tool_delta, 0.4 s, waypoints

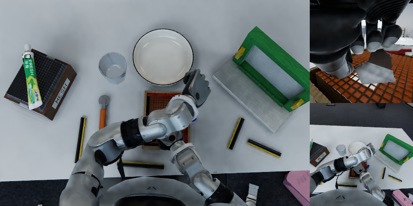R 1 921 156, -32 94 11, 49 26 -83, 0, tips 10 -85 130, 7 -98 130, 13 -74 87, 27 -78 83, 40 -81 75. L 90 833 252, -26 91 31, 77 0 64, 15, tips -2 81 131, -5 109 131, 5 79 82, 19 82 79, 34 82 75. Camera 947, 0 97 25, 100 0 0

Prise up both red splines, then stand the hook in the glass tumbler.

R507520516488501503500t500500500i500500500 L510498475498500499485t500499500i500500500
